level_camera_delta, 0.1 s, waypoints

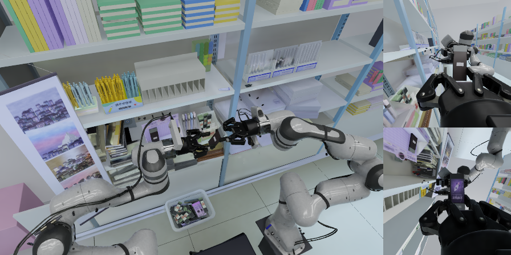R 120 725 684, -96 6 -27, 27 15 -95, 44. L 85 761 691, 96 1 28, 28 13 -95, 65. Camera 1011, 0 70 71, 100 0 0

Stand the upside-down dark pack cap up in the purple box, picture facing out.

R500500502499501501460 L480500490500501500499
